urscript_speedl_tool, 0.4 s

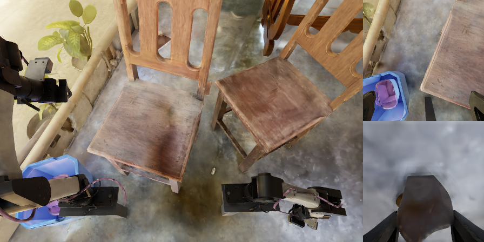R 634 1319 85, 9 99 -11, -46 -6 -88, 48. L -408 552 395, -2 88 48, 100 0 5, 90. Camera 1367, 0 88 47, 100 0 0

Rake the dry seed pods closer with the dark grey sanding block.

speedl(in_tool([-0.051, -0.007, -0.009, -0.03, -0.20, 0.67]), a=5) # right
rq_move(240) # right
speedl(in_tool([0.000, 0.000, 0.000, 0.00, 0.00, 0.00]), a=5) # left
rq_move(0) # left
